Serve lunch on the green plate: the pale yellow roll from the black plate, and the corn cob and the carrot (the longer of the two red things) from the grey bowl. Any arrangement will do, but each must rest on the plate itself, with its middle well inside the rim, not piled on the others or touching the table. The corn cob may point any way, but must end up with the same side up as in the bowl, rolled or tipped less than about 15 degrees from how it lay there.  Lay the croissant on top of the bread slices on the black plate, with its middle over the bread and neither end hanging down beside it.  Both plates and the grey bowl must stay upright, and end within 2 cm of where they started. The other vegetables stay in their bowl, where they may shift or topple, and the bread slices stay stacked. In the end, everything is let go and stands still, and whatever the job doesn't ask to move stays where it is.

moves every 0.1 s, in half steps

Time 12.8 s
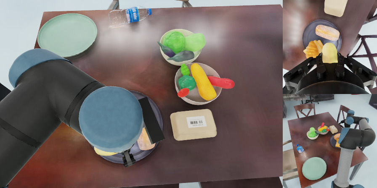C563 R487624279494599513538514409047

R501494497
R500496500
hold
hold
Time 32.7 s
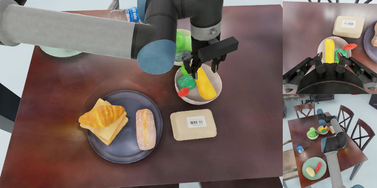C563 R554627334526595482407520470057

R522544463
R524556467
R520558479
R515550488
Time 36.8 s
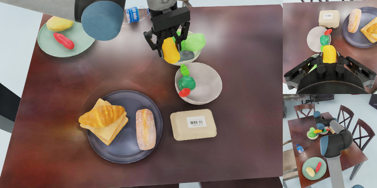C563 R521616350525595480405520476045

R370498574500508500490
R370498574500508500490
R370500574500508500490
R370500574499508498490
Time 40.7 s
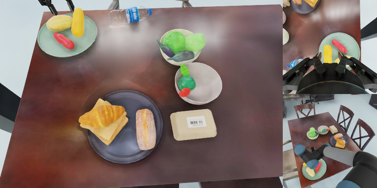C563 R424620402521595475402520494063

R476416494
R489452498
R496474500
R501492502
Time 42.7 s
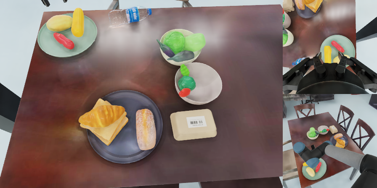C563 R422611402522595476402521494063

done
